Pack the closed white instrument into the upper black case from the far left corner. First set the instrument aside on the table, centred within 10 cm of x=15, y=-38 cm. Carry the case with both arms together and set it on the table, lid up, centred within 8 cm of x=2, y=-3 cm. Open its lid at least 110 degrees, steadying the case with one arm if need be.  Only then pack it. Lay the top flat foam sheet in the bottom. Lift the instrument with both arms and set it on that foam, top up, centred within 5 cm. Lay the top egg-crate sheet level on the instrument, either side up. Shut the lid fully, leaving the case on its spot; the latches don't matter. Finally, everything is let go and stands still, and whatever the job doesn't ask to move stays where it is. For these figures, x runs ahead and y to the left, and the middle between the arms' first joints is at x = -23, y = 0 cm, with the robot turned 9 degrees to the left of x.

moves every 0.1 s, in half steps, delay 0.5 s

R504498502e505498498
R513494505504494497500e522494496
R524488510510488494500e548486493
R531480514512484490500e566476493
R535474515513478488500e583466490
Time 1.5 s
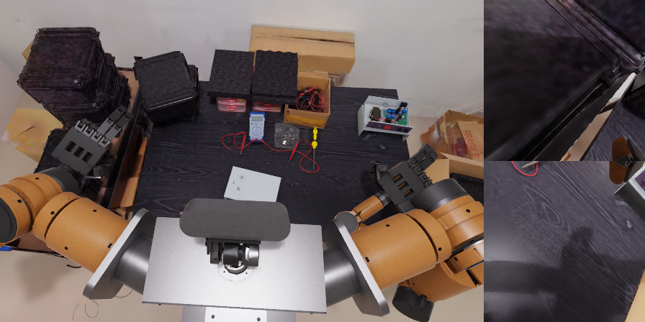C565 R638750361502583556400500504150e639741265 L375742383503584553505446584151e302692277

R534470517515470488500e599450490
R529466517513464488500e611434493
R520466514510458489500e614418499
R506468510506452492500e614402506
R494474504499448493500e608388516
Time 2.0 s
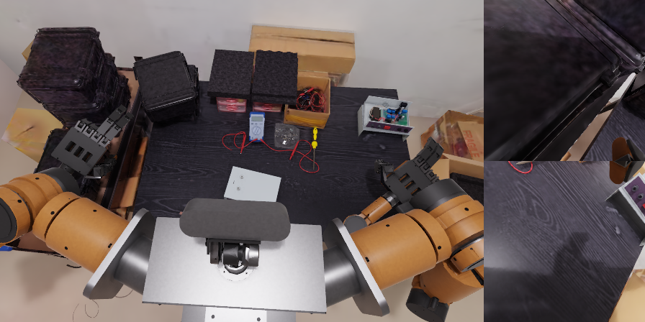C565 R643747364500578562400505494150e650737264 L375742383503584553505446584151e302692277

R479480496493446496500e600378528
R468488488488444501500e587372541
R459498479482444504500e571368554
R455506469474448507500e555370564
R453510460469452509500e537376573
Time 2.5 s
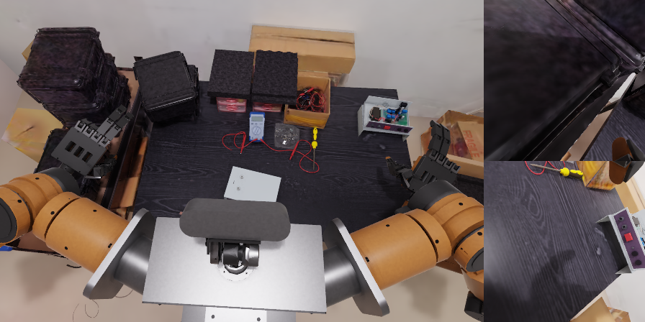C565 R647738368479572566411514456150e678716265 L375742383503584553505446584151e302692277

R454514454466456510500e523386579
R458516450464460509500e510400579
R464518451467466508500e500416576
R471516456470474507500e493436568
R475512461472480506500e489450557
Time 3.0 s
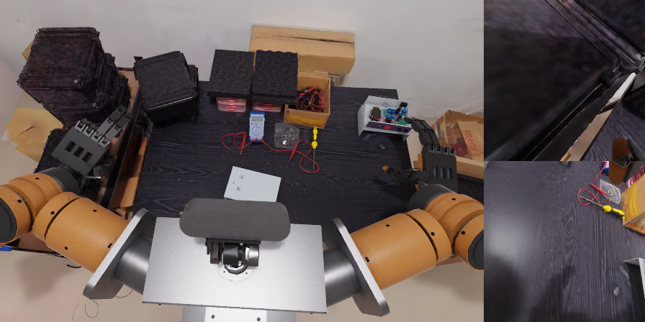C565 R636737362447577534444498417150e697683277 L375742383503584553505446584151e302692277

R483508471479486505500e490466542
R491506482488494501500e495482524
R496502494e497494510
hold
hold
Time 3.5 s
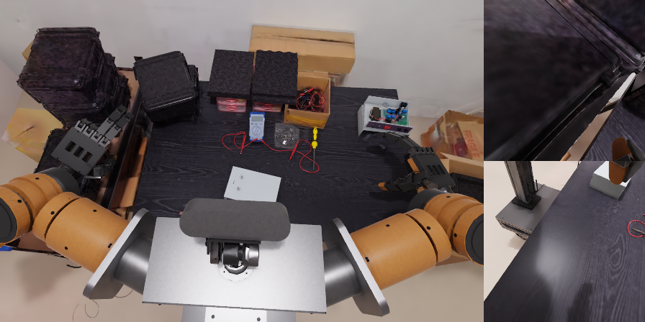C565 R626741350435575491473467410150e699661296 L375742383503584553505446584151e302692277

hold
hold
R502500501501498498500e499496506
R506498505503492490500e494484521
R509498513507484481500e486466542
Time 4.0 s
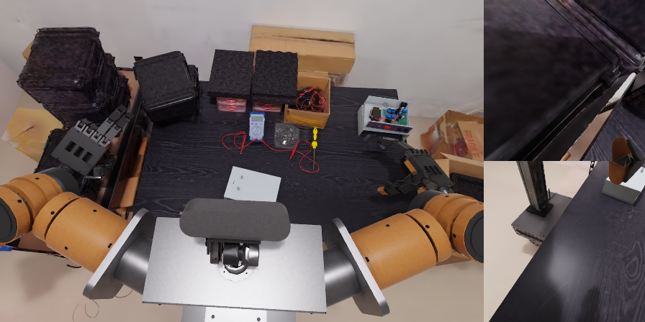C565 R624741347434573483478460411150e698656302 L375742383503584553505446584151e302692277

R507498517509476473500e477458564
R496498521511470470500e464452585
R482502522512462468500e449456602
R462506521513454471500e435464615
R439512514513450475500e422482624
R419526497510448480500e409506627
R395528485510446489500e399524620
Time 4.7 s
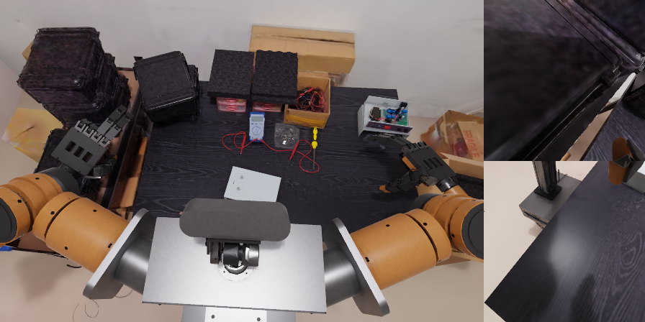C565 R626741350450584479485468407150e693649312 L375742383503584553505446584151e302692277

R380534467506446496500e393544610
R373534450504450504500e393560596
R371528437501456512500e399574577
R378522427499462515500e406576558
R389514426498468517500e417574541
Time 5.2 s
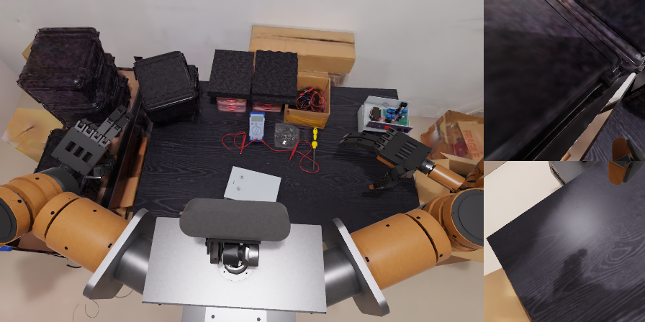C565 R610744353481595476521480404150e674645342 L375742383503584553505446584151e302692277

R409506432496476516500e433564527
R435502447497484514500e452550516
R463500468498490508500e471530508
R484500487e487508503
R496500498
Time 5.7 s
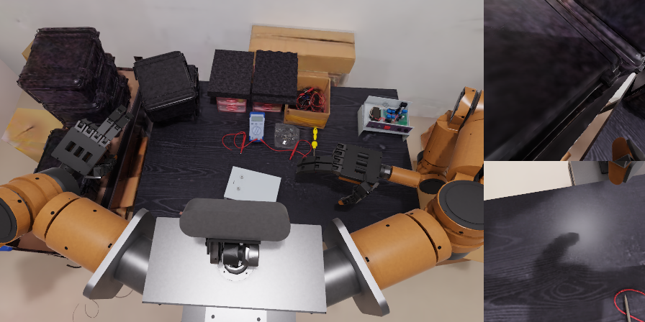C565 R578751339484595473559487420150e649661363 L375742383503584553505446584151e302692277

hold
hold
hold
L509496500501504503500e496498507
L531488500502518505500e488490528
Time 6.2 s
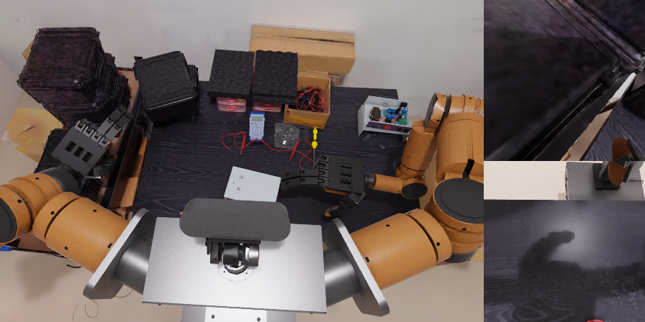C565 R566752329480593470568491427150e639670367 L375742383503584553505446584151e302692278

L556480499503536513500e478480552
L572476494504548522500e472466573
L576478487505554530500e472452591
L570486481505558538500e476440600
L555496480506556546500e484430602
L532502485506550550500e494422596
L511506492508542551500e504418585
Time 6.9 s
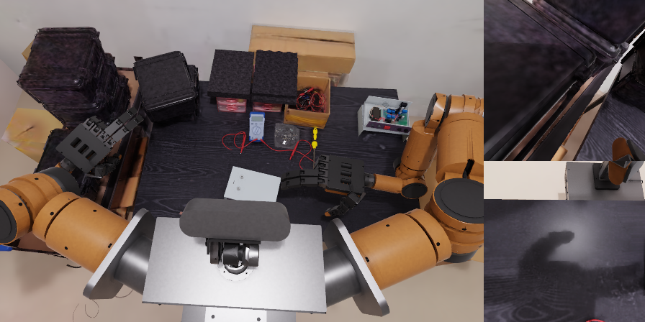C565 R566752330480593470568491427150e639670367 L384739382507584553524447581151e299688286

L496504503511534548500e511420571
L488502510511524544500e514428556
L487498513511516532500e514444539
L491496509506508519500e510468521
L496498504503502508500e504488506
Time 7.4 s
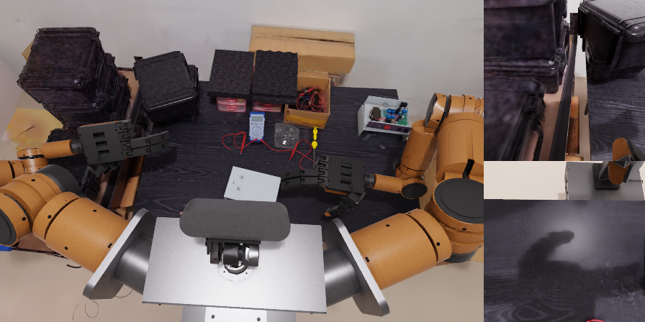C565 R566752330480593470568491427150e639670367 L398738377500585553577467554151e295672310

hold
hold
hold
hold
L501500498e500502500
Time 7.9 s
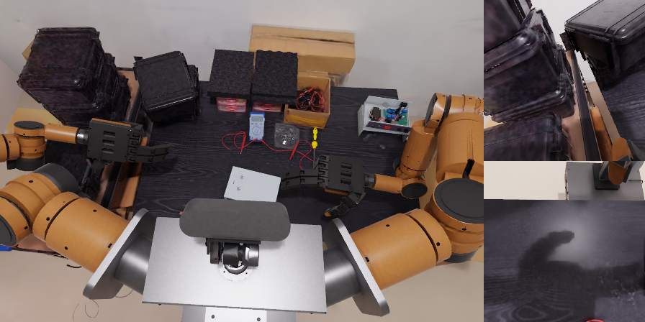C565 R566752330480593470568491427150e639670367 L396738379485579560592489538151e298657322

L506502496498500499500e499508502
L510504494496500498500e499516502
L515506492495502497500e499524502
L522508488493502496500e500532504
L527508487494502495500e500538504
L532508485493502496500e503542508
L539510486493502496500e506546514
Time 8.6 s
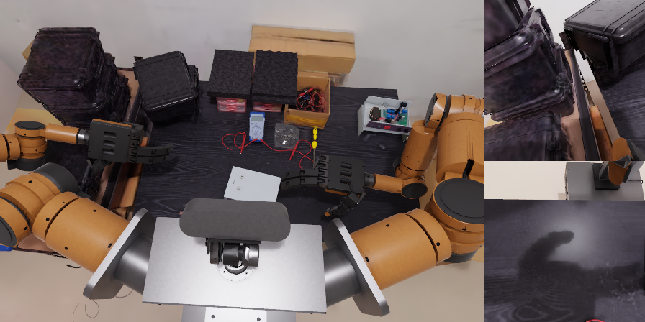C565 R566752330480593470568491427150e639670367 L396739378485579559592489538151e298658322

L544508489493504496500e510546521
L545510487492506498500e513546527
L547506492494506499500e517544533
L548506493494506499500e520540537
L549506496496506500500e524536541
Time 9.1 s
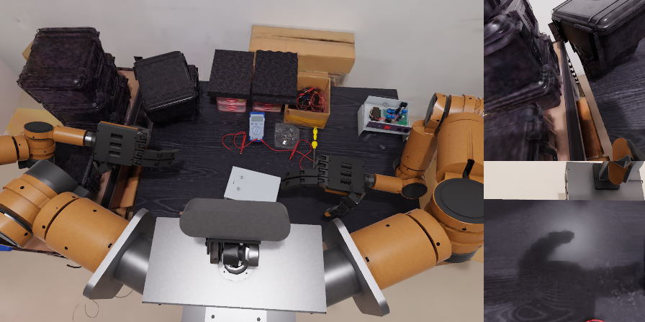C565 R566752330480593470568491427150e639670367 L403742374488584553592490538151e298667324

L548504497496506503500e527530545
L545502500496508503500e528522546
L538500504498508504500e528516546
L535498506499506506500e528510543
L532498507500504504500e528504539
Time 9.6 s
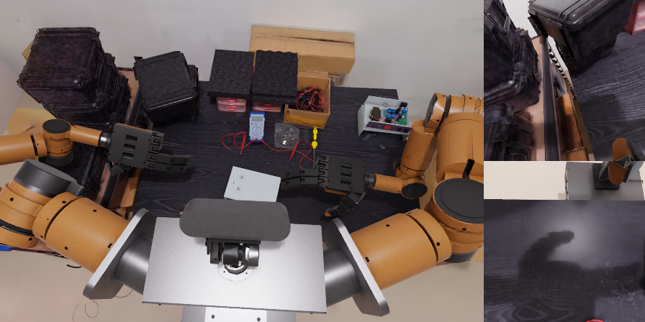C565 R566752330480593470568491427150e639670367 L415745371491588546593492535151e302678332

L527496509500504504500e522500531
L519496507e519500525
L514496507503502504500e513498518
L508498502e508498511
L504498502e503500504
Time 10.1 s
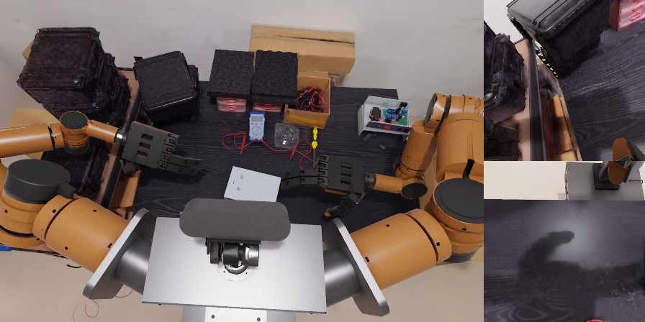C565 R566752330480593470568491427150e639670367 L425746371489590543595497530151e309683343

hold
hold
hold
hold
L506504496496500500500e504504504
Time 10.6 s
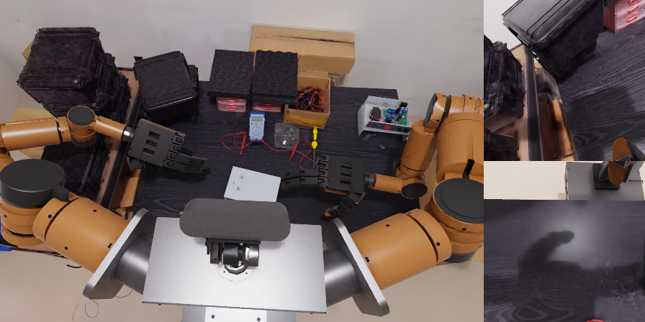C565 R566752330480593470568491427150e639670367 L429745372487589543596500528151e314683349

L521514490487498500500e516510517
L538526483478494500500e531514531
L550536476470494503500e546516546
L556546472463494506500e562516556
L559552472462492512500e573510559
L555554472464492518500e579504560
L546556476468492520500e582496555
L535552484474492520500e577488548
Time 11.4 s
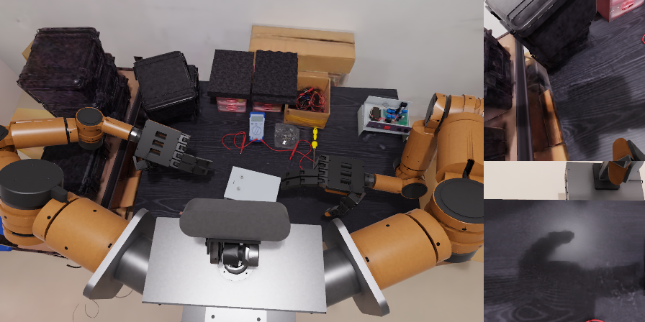C565 R566752330480593470568491427150e639670367 L434750369485594530595505531151e319685354

L522546491482492522500e568486539
L515534496488494519500e554486527
L509520500493496510500e532490516
L502508501e511496505
hold
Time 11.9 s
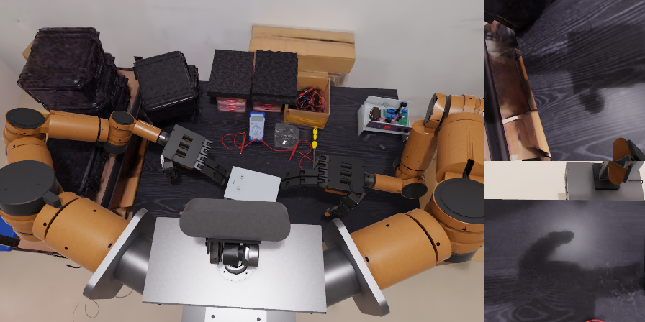C565 R566752330480593470568491427150e639670367 L448764362471596496590529533151e337687368

hold
hold
hold
R495510497496498496500e490496502
R486534493487494482500e461478507
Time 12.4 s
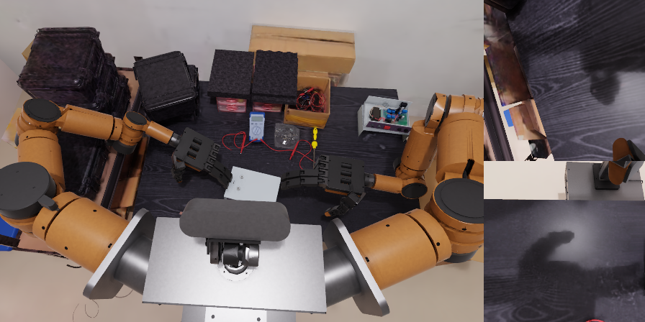C565 R566752330480593470568491427150e638670367 L450770361461591487584541534151e347684373

R482556491481490466500e428456509
R488564496480490454500e409438503
R497560510482496451500e407430493
R505544521488502458500e421438487
R507524517493504474500e450460488
R503508508498502490500e479484494
hold
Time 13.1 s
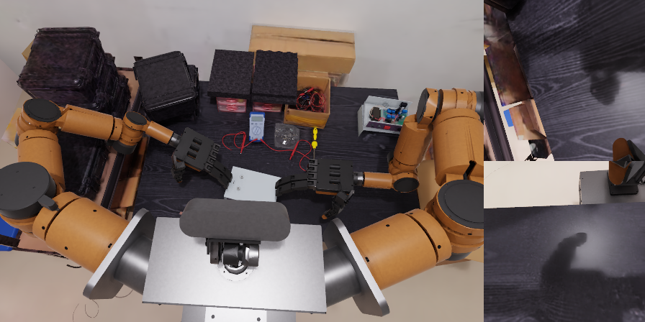C565 R564761328499591458567469433150e629665368 L450770361461591487584541534151e347684373

hold
hold
hold
R500502500500500500460 L500502500500500500460
R500504500500500500460 L500504500500500500460
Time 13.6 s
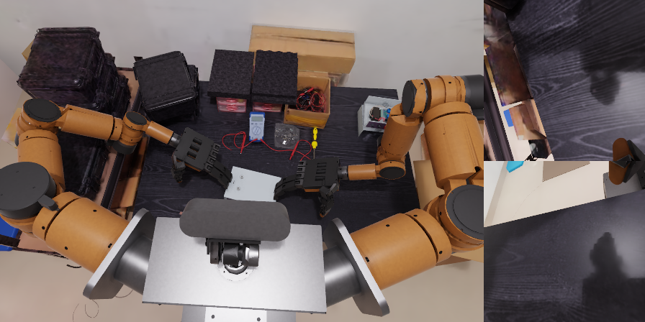C565 R564769331521584450555447436150e614654366 L450770361461591487584541534151e347684373

R500512500500500500494 L500512500500500500493
R500520500 L500518500500500500495
R500520500 L501520498
R500518500 L501518498
R500518500 L499516497
R501512498 L500512500
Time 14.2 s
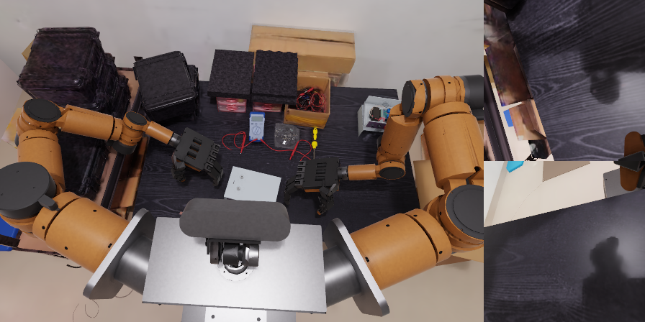C565 R565770331521584450555447435108e614654366 L450771361461591487584541534109e348685373

R501510498 L500510500
R500512500 L500512500
R500512500 L500512500
R498510499 L501510498
R498510499 L501510498
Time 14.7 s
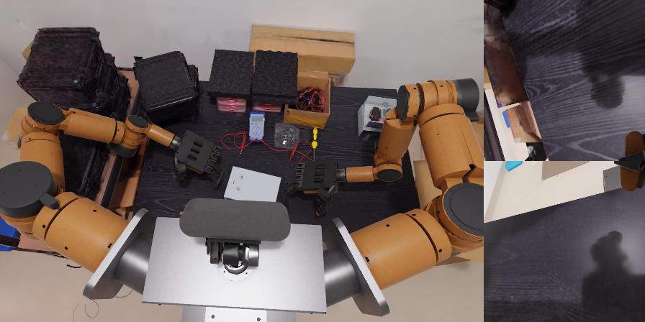C565 R565775331521584450555447436105e614659367 L450776361461591487584541534106e348688373

R500508500 L500510500
R500508500 L500508500
R500508500 L500506500
R500506500 L500506500
R500504500 L500506500
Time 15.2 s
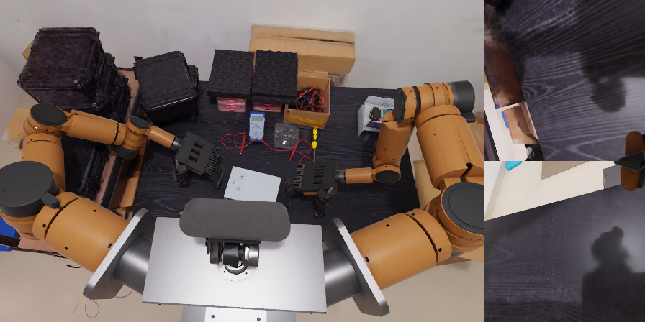C565 R565778331521584450555447436105e613662367 L450778361461591487584541534106e349690373

R500504500 L501506498
R500506500500500500516 L501504498500500500515
R500506500500500500516 L500504500500500500515
R500504500500500500505 L500506500500500500505
R500504500 L500506500
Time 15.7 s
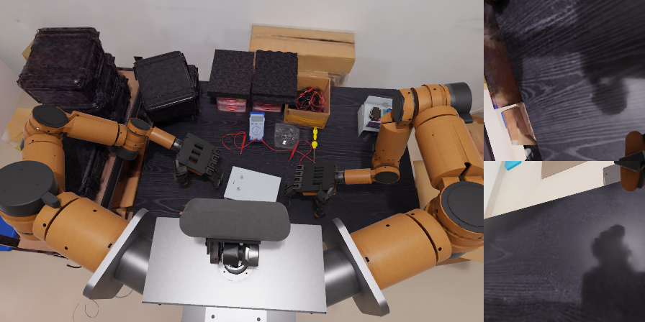C565 R565779331521584450555447436105e613664368 L450780361461591487584541534106e349691372

R498506499 L500504500
R498506499 L500504500
R500504500 L500506500
R500504500 L500506500
R500506500 L501504498
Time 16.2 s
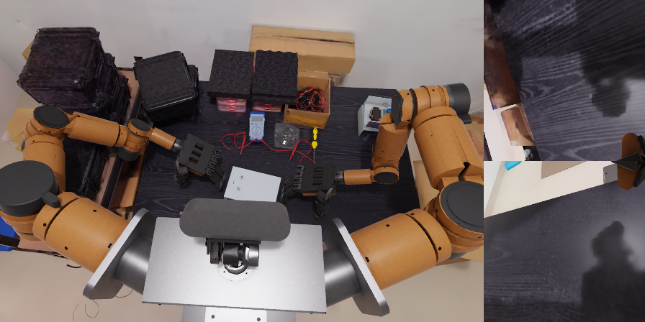C565 R565781331521584450555447436121e613665368 L450782361461591487584541534121e350692372

R500504500500500500515 L501502498500500500515
R500500500500500500515 L500502500500500500515
R500500500500500500505 L500502500500500500505
hold
hold
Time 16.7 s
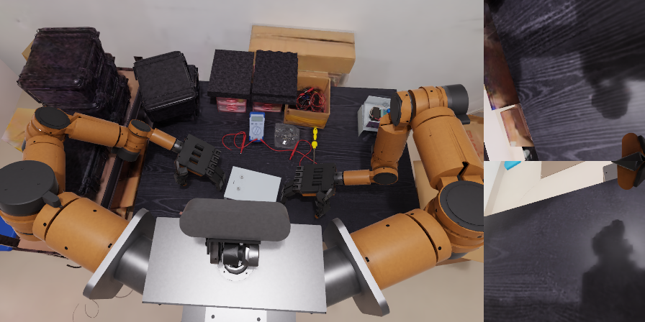C565 R565782331521584450555447435121e613666368 L450783361461591487584541534121e350693372

hold
R500500500500500500516 L500500500500500500515
R500500500500500500516 L500500500500500500515
R500500500500500500507 L500500500500500500507
hold
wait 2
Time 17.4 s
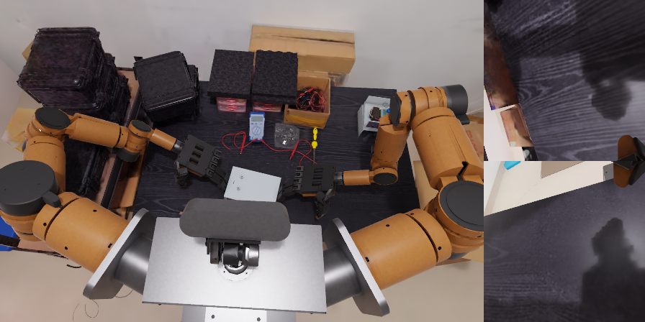C565 R565782331522584450555447436138e613667368 L450783361461591487584541534139e350693372

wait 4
R497490501 L503490499
R495482502 L505482498
R504482504 L513482500
R518484505500498500500 L519484498
R522484505 L522484496
R521486506 L522486496501498498500
R524492505502498501500 L524492497
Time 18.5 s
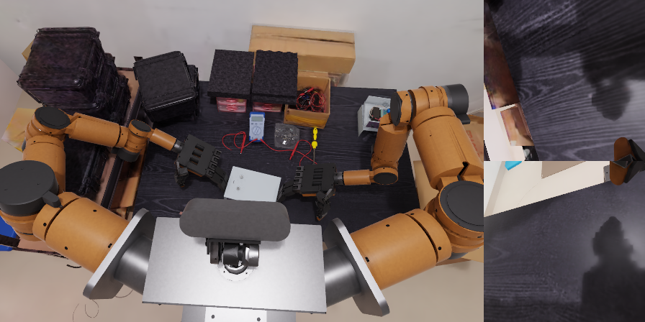C565 R565781331522584450555447436146e613666368 L451782361461591487584542534146e350692372

R526498506 L525498495
R526500506 L527500496
R527500505500498500500 L527498496
R527500505 L527498496501498498500
R528498507500498500500 L527500496
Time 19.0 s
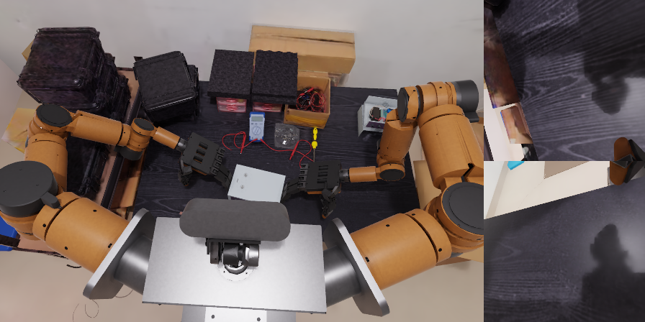C565 R569777332523584450556447436146e615661367 L456778361461591487584541535146e353691373

R518498505 L518500496
R518500505 L517500497
R522500505500498500500 L523500498
R526500506 L527498496501498498500
R527500505502498501500 L527498496
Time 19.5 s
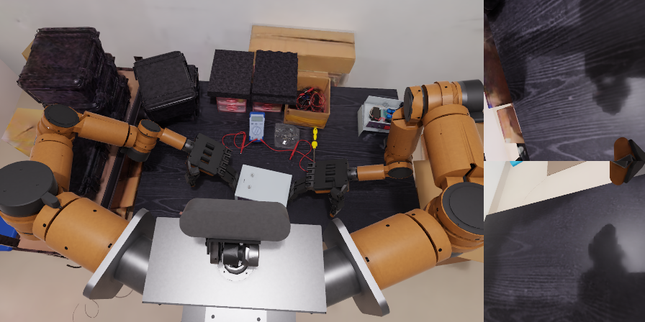C565 R577777333523584451557447437146e619661368 L462778360462592487584540536146e357693374

R527500505 L526500493
R529500505500498500500 L527500496
R520500505 L520500496
R518500505 L520500496502498501500
R522498505500498500500 L524500497
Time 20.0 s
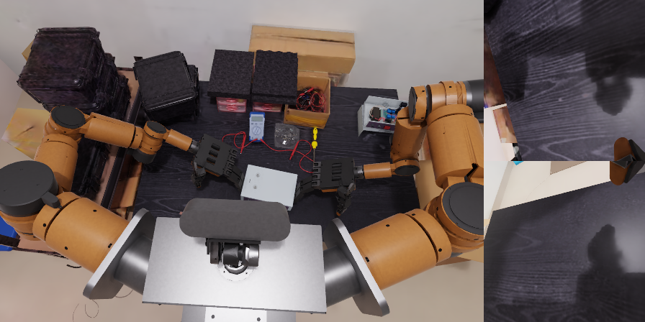C565 R583777334524584451558447438146e622661368 L468778359463592487584540537146e362694374

R527500505 L525498495
R526500506500498500500 L527498496501500498500
R527500505500498500500 L527500496
R527500505502498501500 L527500496499498497500
R518500505 L518500496
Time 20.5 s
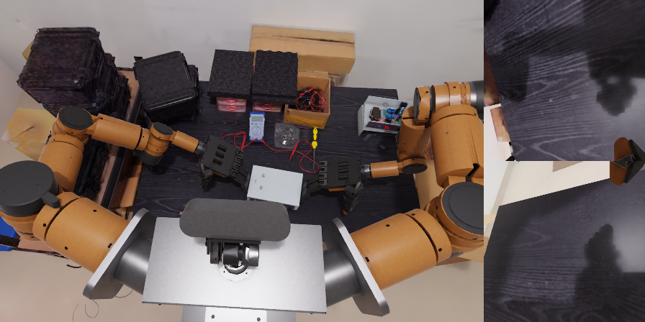C565 R589777335525584452559447439146e625661367 L474779358462592487583540538146e367696374

R518500505500498500500 L518500496
R525500504 L524500497
R527500505 L527498496502498501500
R527500505500498500500 L528498494
R529500505 L530498495
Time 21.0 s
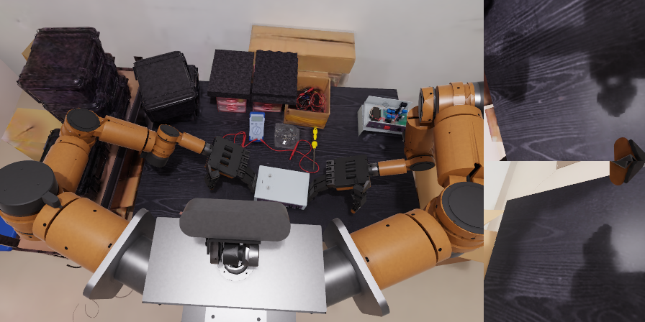C565 R596777336526584453561448440145e628662367 L481779357464592487584538539145e372698374

R527500505500498500500 L529500497
R518500505 L520500496
R518498505500498500500 L518500496501498498500
R524498505 L524500497
R527500505500498500500 L527500496
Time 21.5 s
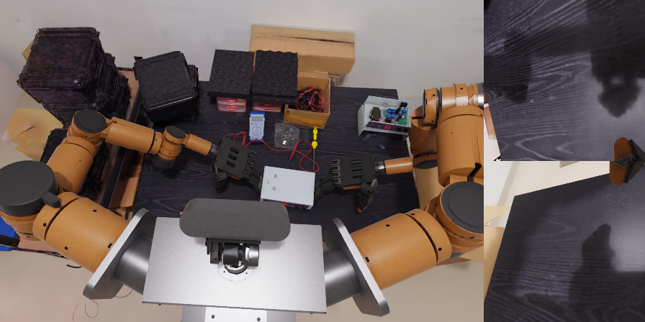C565 R603777337527584453562448441146e631663367 L487779356464592487583539541146e377699373

R527500505 L527498496
R527500505502498501500 L527498496
R527500505 L528500494501498498500
R519500503 L518500496
R519500503500498500500 L518500496
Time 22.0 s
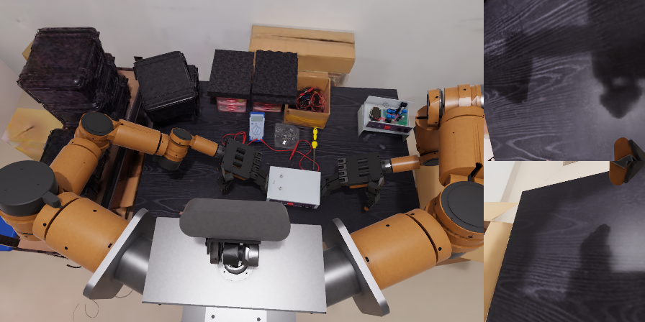C565 R609777338528584453563447442145e634663367 L493779356464592487583538542145e382700372

R524500505 L526500497
R527500505500498500500 L530498495
R527500505 L528498494501498498500
R527500505500498500500 L528500494
R527500505 L528500494
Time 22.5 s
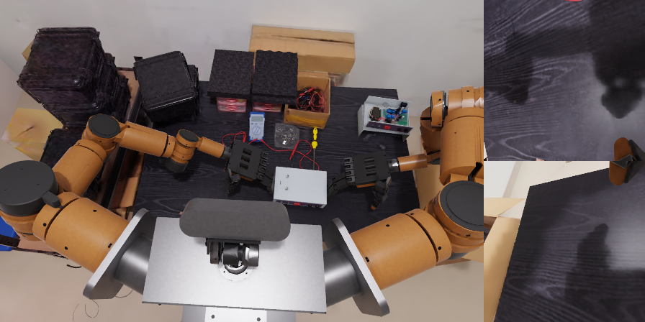C565 R616777339528584455564448443145e637665366 L499779355465593487582537543145e388701370

R516500504 L518498496
R516500504500498500500 L517498497
R522500505 L524500497
R527500505500498500500 L529500497501498498500
R527500505 L530500495
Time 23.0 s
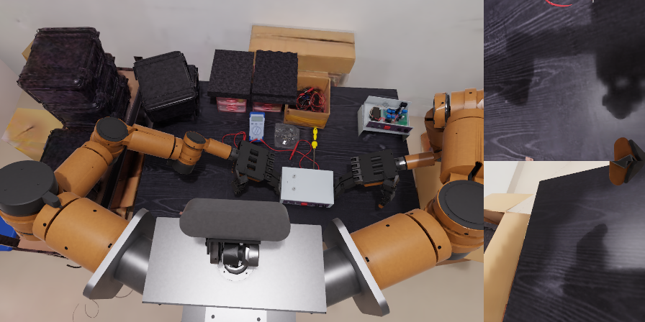C565 R623777340529584455565448444145e640666366 L506779354466593487582536544145e394702368

R527500505500498500500 L528500494
R527500505 L528498494
R517500502500498500500 L518498496502498501500
R517500502 L518500496
R524498505502498501500 L524500497
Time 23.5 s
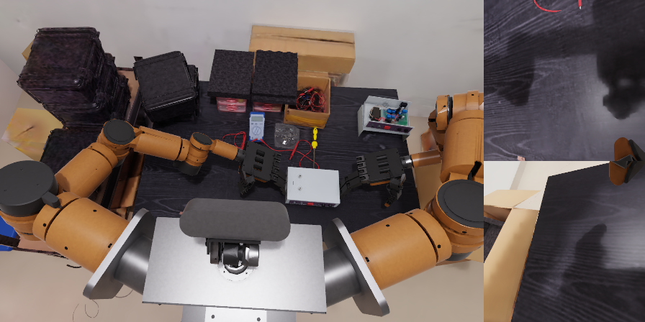C565 R629777342530584455566448445145e643668365 L513779353466593487582536545145e400702366

R527500505 L529498497
R527500505500498500500 L529498497501498498500
R527500505 L527500496
R527500505500498500500 L526500493
R518500505 L520500496
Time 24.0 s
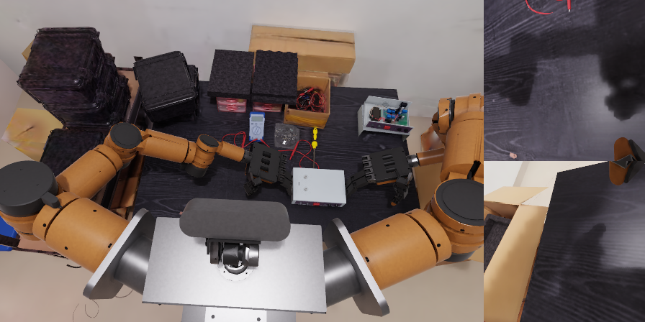C565 R635777342531584456567448447145e646670364 L519780352466593487581536546145e406703363

R518502505 L520502496
R522502505500498500500 L524502497
R525504504 L527502496501498498500
R527504505500496500500 L529504497
R519502503 L521502495
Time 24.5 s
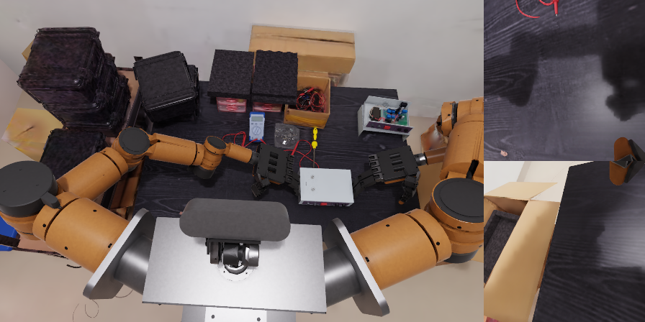C565 R642777344532584457567448448145e650673363 L525780352467593487581535547145e413703358

R511512501 L511510496
R506520501 L507520499
R503516499 L505518498
R500510500 L501512498
R499506502502500501482 L500504500502500501483
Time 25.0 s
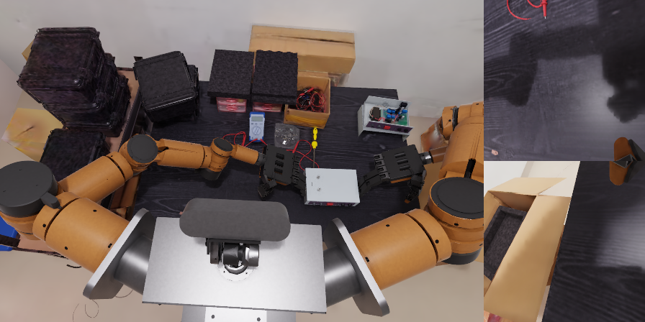C565 R649778345533584458569448449145e652676362 L532780351468594487581535548145e420703353

R500502500502500501482 L500500500500500500483
R500500500500500500495 L501500498500500500493
hold
hold
hold
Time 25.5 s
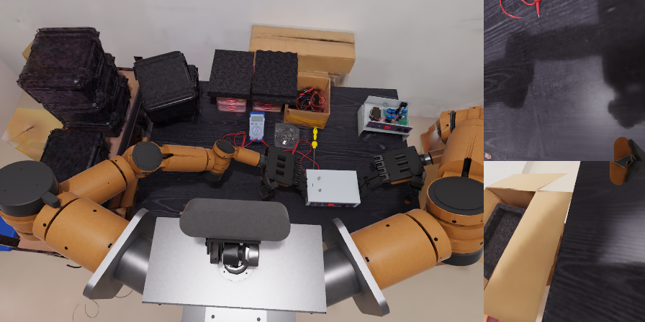C565 R650781345533585458569448449140e653680361 L533784351468594487581534548141e423705349

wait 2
R500500500500500500480 L500500500500500500479
R500502500500500500480 L500500500500500500479
R500490500 L497488501
R503476499 L497476501
R504472500 L498472504
R504472502 L497472501
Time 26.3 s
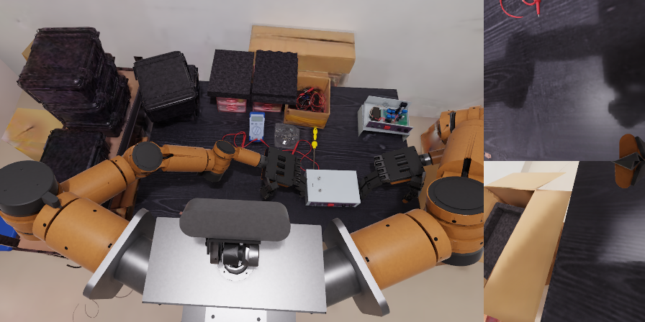C565 R650781345533585458569448449120e653680361 L533784350468594487581534548119e423705349

R502484501 L497482501
R502484501500500500505 L499482502500500500505
R503476499500500500505 L497476501500500500505
R502472501 L496472503
R504472502 L496472503
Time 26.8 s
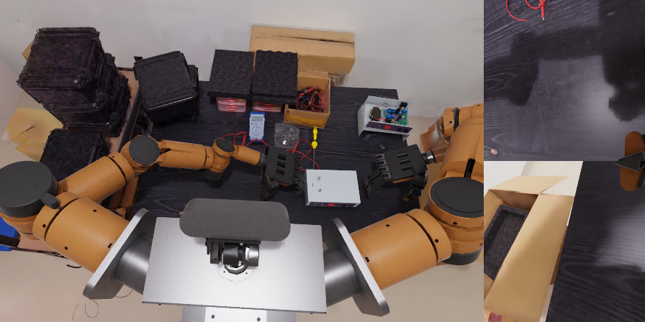C565 R650777345533585458569448449109e653676361 L533779350468594487581534548109e421702353

R504472502 L497472501
R504472500 L497472501
R502484501 L497482501
L499494502
hold
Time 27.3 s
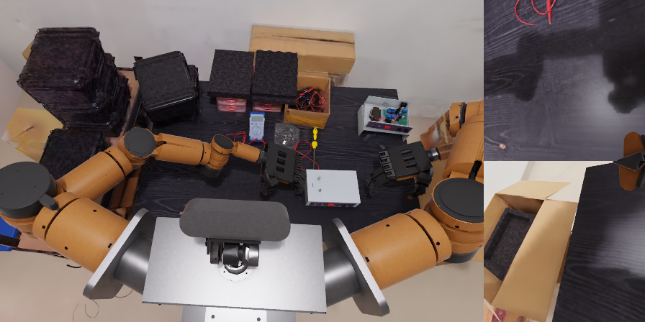C565 R651771345533585458569448449114e654670361 L532773350468594487581535548114e418698357

hold
hold
hold
L497500510502498501500e501496503
L494500535506496505500e505478507
